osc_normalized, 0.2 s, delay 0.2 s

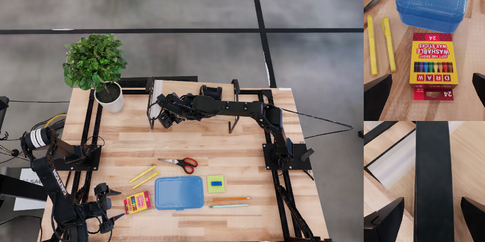R 172 46 180, 48 41 -78, 66 -76 0, 55. L -213 256 85, 22 -71 -67, -96 -29 0, 79. Camera -291 14 1051, 42 -1 -91, -1 -100 1

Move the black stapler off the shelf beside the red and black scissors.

[0.011, 0.011, -0.007, 0.000, 0.000, 0.000, -0.38, 0.000, 0.000, 0.000, 0.000, 0.000, 0.000, -1.00]
